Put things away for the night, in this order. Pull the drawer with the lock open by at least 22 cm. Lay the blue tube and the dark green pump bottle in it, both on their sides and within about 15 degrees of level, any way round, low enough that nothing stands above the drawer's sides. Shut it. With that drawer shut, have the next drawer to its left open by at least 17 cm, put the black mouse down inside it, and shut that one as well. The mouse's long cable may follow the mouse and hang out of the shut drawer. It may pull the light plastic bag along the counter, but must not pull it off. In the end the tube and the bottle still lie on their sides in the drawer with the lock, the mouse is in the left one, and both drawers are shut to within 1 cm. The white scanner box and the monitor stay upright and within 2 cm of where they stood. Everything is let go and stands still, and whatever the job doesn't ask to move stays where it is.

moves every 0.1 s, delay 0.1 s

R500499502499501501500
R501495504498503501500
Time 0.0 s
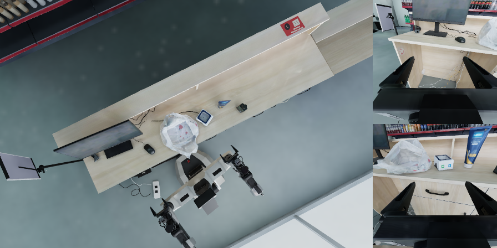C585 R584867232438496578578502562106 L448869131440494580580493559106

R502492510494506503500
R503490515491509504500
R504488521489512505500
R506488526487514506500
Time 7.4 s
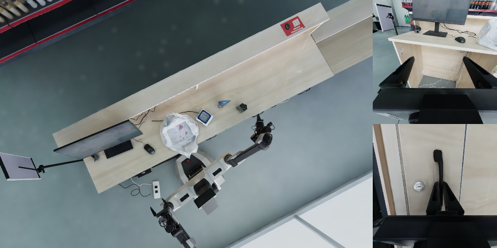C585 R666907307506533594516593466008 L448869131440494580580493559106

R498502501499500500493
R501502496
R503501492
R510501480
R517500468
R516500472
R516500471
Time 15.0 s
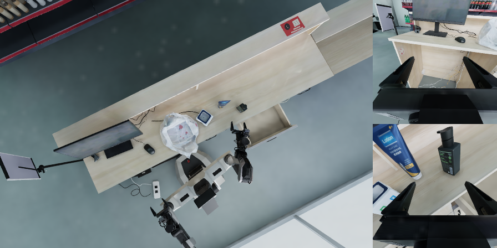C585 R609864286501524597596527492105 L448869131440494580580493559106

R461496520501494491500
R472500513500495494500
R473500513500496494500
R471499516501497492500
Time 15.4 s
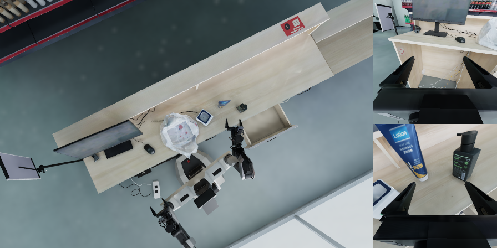C585 R599862292500523597598517496105 L448869131440494580580493559106

R465497518501495492500
R474501513500496494500
R479501511500497495500
R482500510500498495500
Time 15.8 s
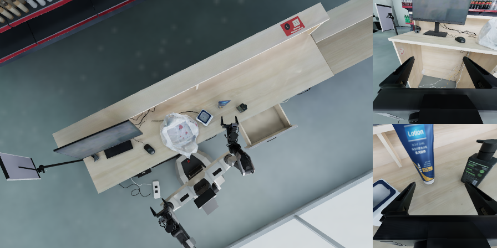C585 R589861298499521598600509500105 L448869131440494580580493559106

R482499509500498496500
R485500507500498497500
R488501506500498497500
R490501505500499497500
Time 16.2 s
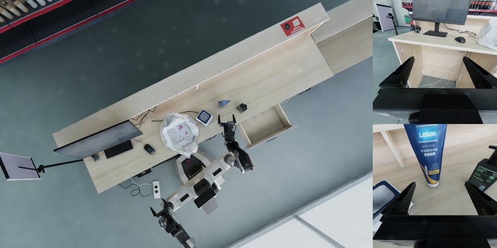C585 R584860301497520598600504502105 L448869131440494580580493559106

R494501503
R493500503500499498500
R493500503
R492499504501499498500
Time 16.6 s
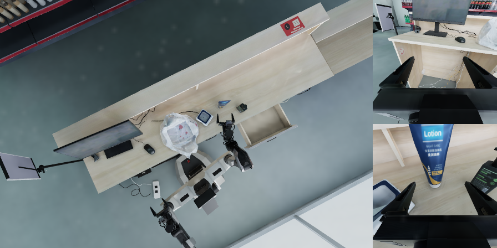C585 R582860302498520598600502502105 L448869131440494580580493559106

R493500503
R495501502
R497500501
hold
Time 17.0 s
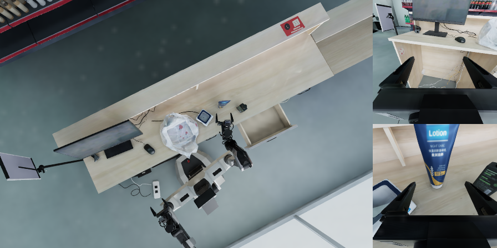C585 R580860303497520598600501502105 L448869131440494580580493559106

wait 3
R499501506
R499502512
R498505525499500499495
R497508534499500499495
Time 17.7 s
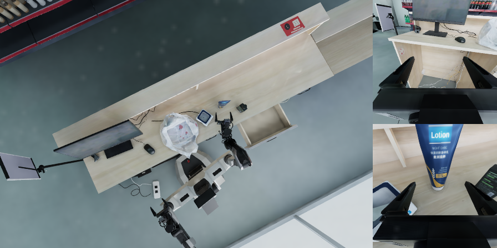C585 R579860307497519598600501503104 L448869131440494580580493559106

R499509528
R499512528498500499495
R498509534499500500495
R500507525
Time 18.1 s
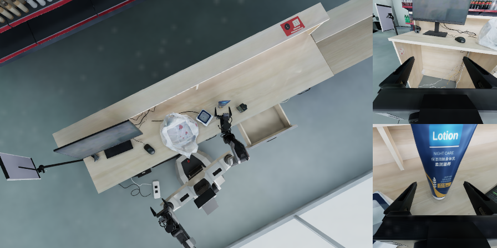C585 R578861319496518598600501504097 L448869131440494580580493559106

R501510519
R500507518
R501506517499501500485
R501506511499501499485
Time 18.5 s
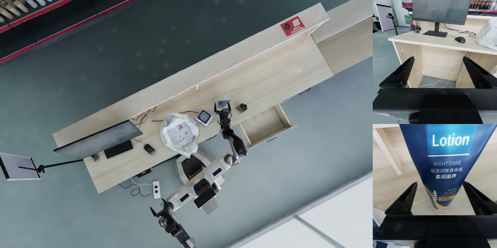C585 R578863326497519598600501503091 L448869131440494580580493559106

R501505505499500499460
R501502502500500500460
R502501501500500500460
R502502501499500500460
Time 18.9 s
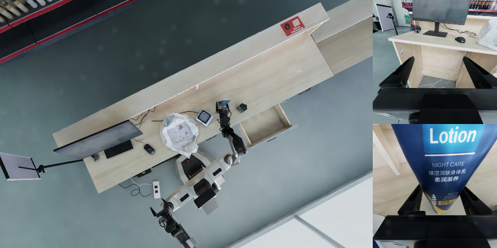C585 R578864327497519598600500503069 L448869131440494580580493559106

R501503501499500500460
R501501501500500500460
R502496500
R502491499
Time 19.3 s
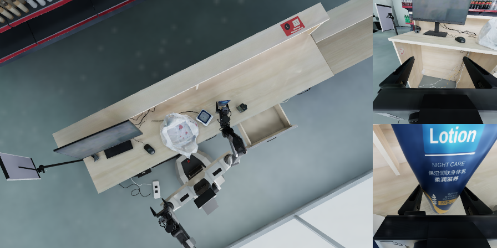C585 R577864327497519598600500503069 L448869131440494580580493559106

R503477497
R504464495
R504462496503500501490
R504461497506500502490
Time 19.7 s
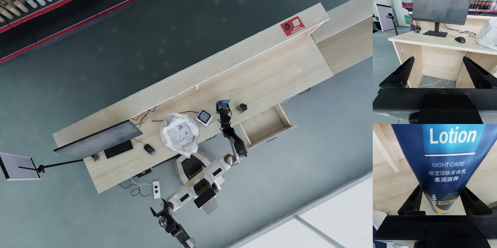C585 R578859326497525597600498504069 L448869131440494580580493559106

R503473498505500502490
R502483499504501502490
R502488500503501501490
R501489500503500501490
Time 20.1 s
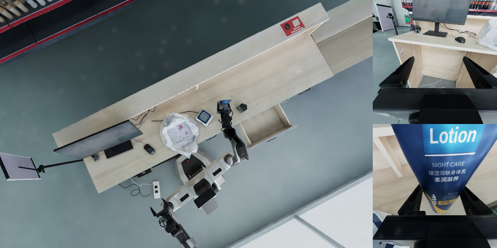C585 R579856325497524597600499503069 L448869131440494580580493559106

R501488501504500502490
R501487501504500502490
R501487501504500502490
R501488500503500501490
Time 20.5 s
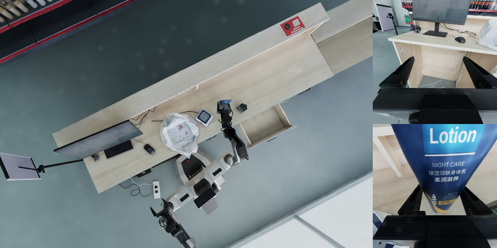C585 R578855325497524597600499503069 L448869131440494580580493559106

R501488500503500501490
R501488500504500502490
R501487501504500502490
R501487501504500502490
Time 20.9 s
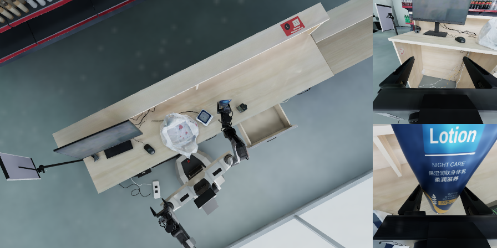C585 R578856325497524597600499504069 L448869131440494580580493559106

R501488500504500501490
R502488500504501501490
R506488498502502502490
R510488495501503503490
R522487488497506505490
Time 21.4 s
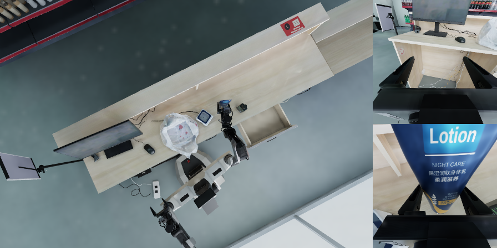C585 R579856325498526596600499503069 L448869131440494580580493559106

R532485482495509507490
R526483486498507505490
R526480487499507506490
R530485484496508507490
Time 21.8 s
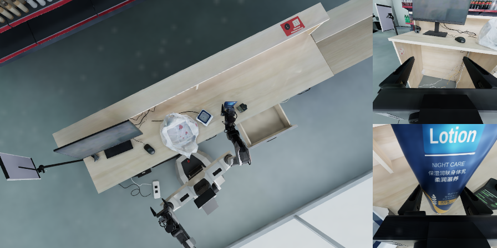C585 R588856319505537593600505493069 L448869131440494580580493559106

R534486482495509506490
R534483481496509506490
R534483481495509507490
R534485481495510507490
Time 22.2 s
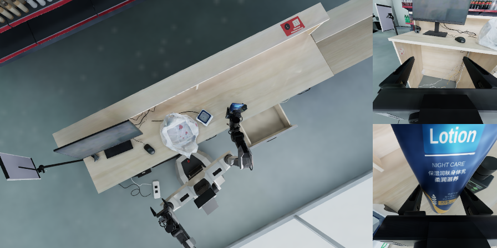C585 R601857311512550586598510481069 L448869131440494580580493559106

R535485482495510506490
R534488481494509506490
R534488483495510506490
R534492483495510506490
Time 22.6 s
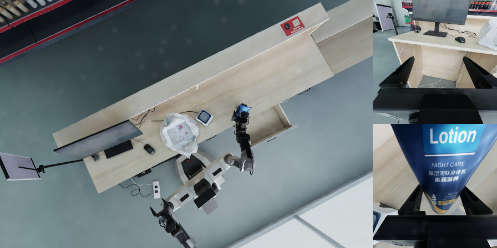C585 R613856303518562576593514467069 L448869131440494580580493559106

R535496483494510506490
R534498484493510505490
R534501486494510505490
R533506487493510506490
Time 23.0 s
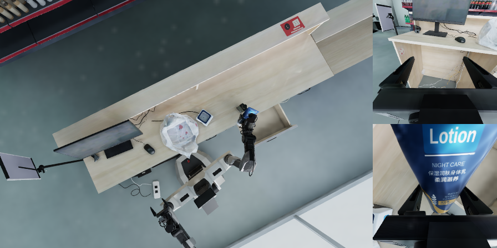C585 R624858296521572566588516455069 L448869131440494580580493559106

R533510487492510506490
R533511488492510505490
R534512488492510505490
R533512487492510505490
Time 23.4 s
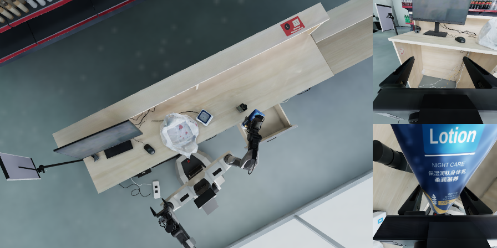C585 R635864290522582553580516442069 L448869131440494580580493559106

R533512487492510505490
R534513487491510505490
R533513488492509505490
R533514488492509505490
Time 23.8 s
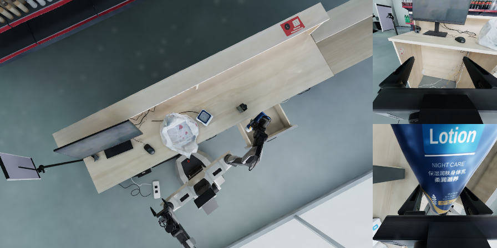C585 R647869284521590539572513431069 L448869131440494580580493559106

R533515486491510506490
R533514486491509505490
R533515487490509505490
R533516486490510506490
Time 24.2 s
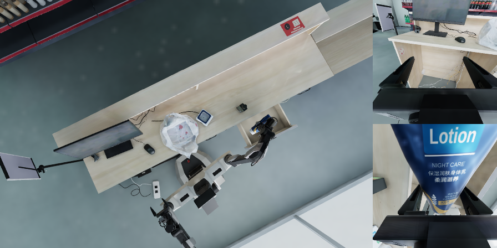C585 R658875278517595524563508422069 L448869131440494580580493559106

R532516487491509505490
R530522488490509506490
R528526490490508508490
R524526492491507508490
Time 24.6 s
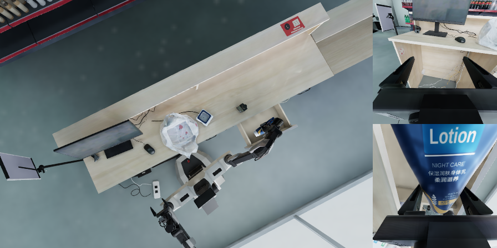C585 R668882274511599510553502415069 L448869131440494580580493559106

R520531496492506509490
R515534499493505510490
R513538501493505512490
R510539500493504511490
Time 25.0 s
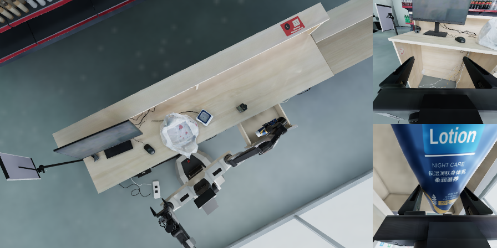C585 R675893273499600500548500412069 L448869131440494580580493559106

R508537501494503509490
R504532501495503508490
R504523501497502506490
R503517500498502504490
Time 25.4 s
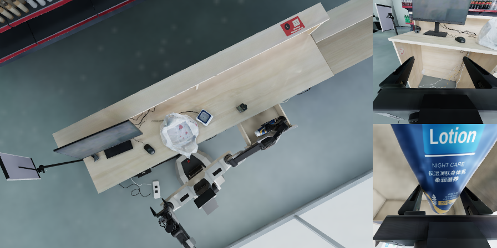C585 R677906274489599494546499411069 L448869131440494580580493559106

R502514499499502503490
R501511499
R501508499
R501506499
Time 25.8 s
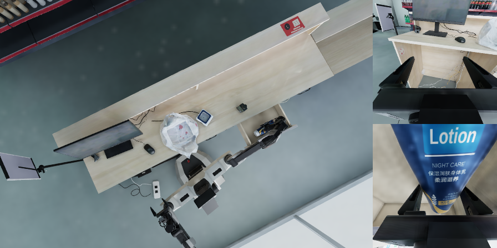C585 R677911274486599492545499411069 L448869131440494580580493559106

R501504500500501501490
R501504499
R501505499
R500503499
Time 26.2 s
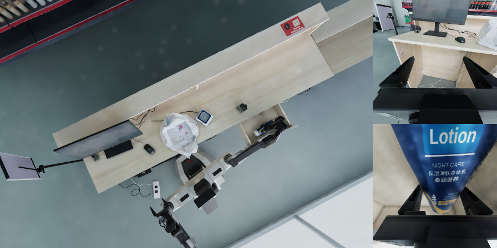C585 R678914274486599492545499410069 L448869131440494580580493559106

R500500499500501500514
R500498499501501500514
R500498500501501500512
R500498499
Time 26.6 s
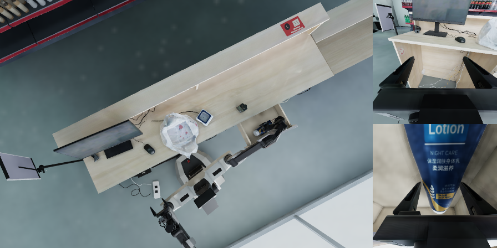C585 R678914274486599493544500410081 L448869131440494580580493559106

hold
hold
R500493499501500499500
R500487499501500497500
R499472500504501493500
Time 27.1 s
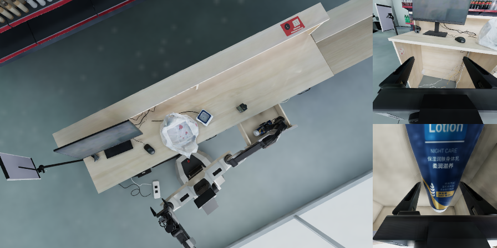C585 R678912274487599493544500410081 L448869131440494580580493559106

R498459500506501490500
R492445500508500486500
R488438501510499484500
R477439500511497483500
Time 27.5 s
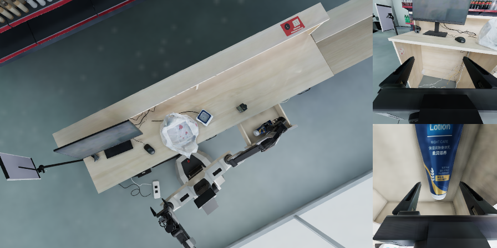C585 R675897273501600500544500410081 L448869131440494580580493559106

R472442500512497482500
R465450501513497482500
R463456504514497481500
R462468506513497481510
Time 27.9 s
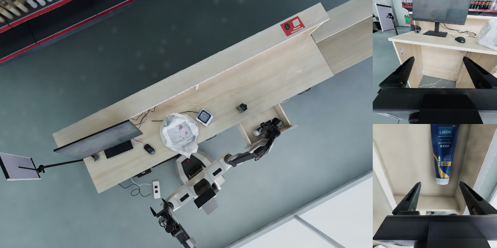C585 R665880274525596514546501411081 L448869131440494580580493559106

R462475509512496482510
R473485506508497489506
R473487507508497489507
R471487509510498485507
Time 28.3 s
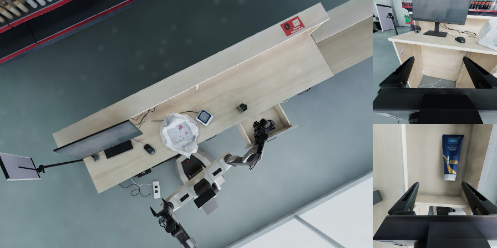C585 R655873277544586526548502412093 L448869131440494580580493559106

R473491508507496490500
R472490508508496490507
R472489510509499486507
R472494509506497491500
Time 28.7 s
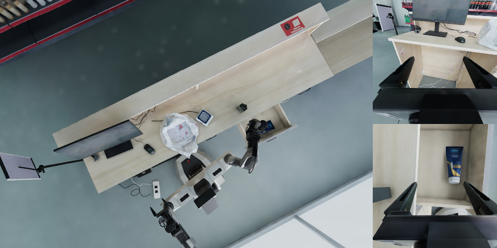C585 R645870281559573535550502413102 L448869131440494580580493559106

R471495512506496492500
R471494514508498489500
R467497515506496489500
R467499516505496490500
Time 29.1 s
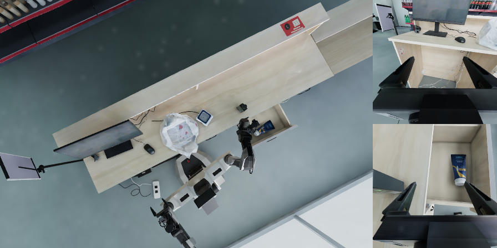C585 R635866285567561543552502415103 L448869131440494580580493559106

R466501519506497490500
R463502521506497489500
R474504514502497493500
R474505514502497493500
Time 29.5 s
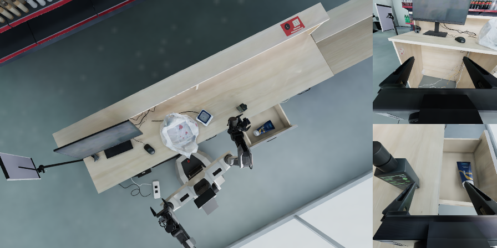C585 R623866292573548548555501416103 L448869131440494580580493559106

R472501517505499491500
R466502520505498490500
R474504516503498493500
R478505513502498494500
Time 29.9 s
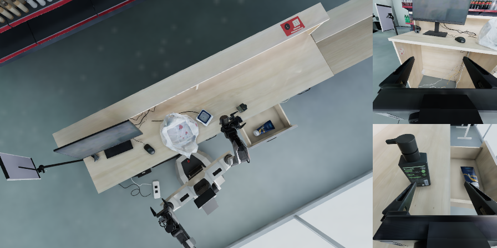C585 R614866297578535552555500417103 L448869131440494580580493559106

R481502511503499495500
R482501511503498495500
R485502509502499496500
R488502507501499497500
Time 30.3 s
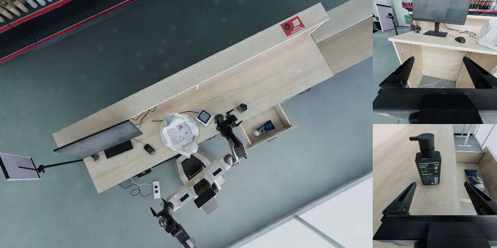C585 R608865301580527554556501417103 L448869131440494580580493559106

R490502506501499497500
R494502503
R494501503501500498500
R494500503
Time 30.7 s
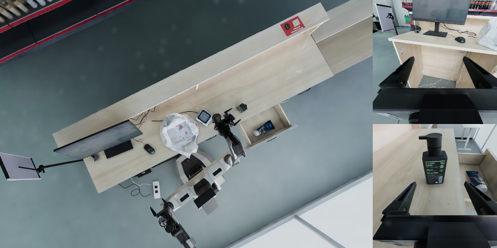C585 R606866303580524554556500417103 L448869131440494580580493559106

R492501505501499498500
R492501504501499497500
R495501502
R497502501
